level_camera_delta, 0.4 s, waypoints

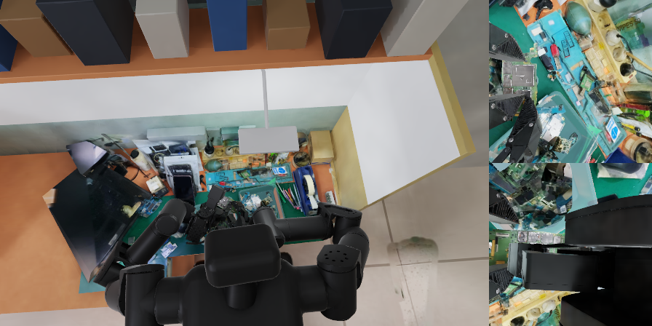R -57 1162 231, -35 67 65, 34 -55 76, 51. L -95 1142 246, 25 84 49, 89 0 -46, 44. Camera 1270, -1 94 34, 100 1 0

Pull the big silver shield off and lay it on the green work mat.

R500500500500500500493 L502514509500500501499
